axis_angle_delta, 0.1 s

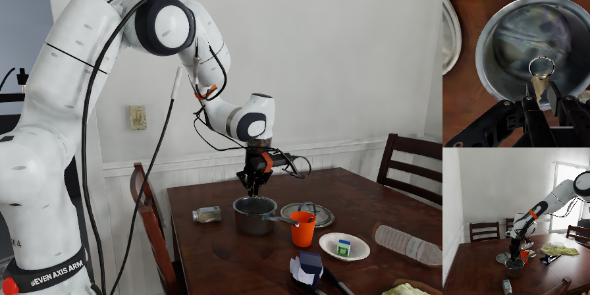R 628 -20 125, 5 15 -99, -92 39 1, 20. Camera -125 -592 527, 70 67 -24, 69 -73 -3

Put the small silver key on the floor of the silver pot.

position: 0.2 -0.2 -3.5; rotation: -0.05 0.62 0.78 0.2; gripper: 0.0
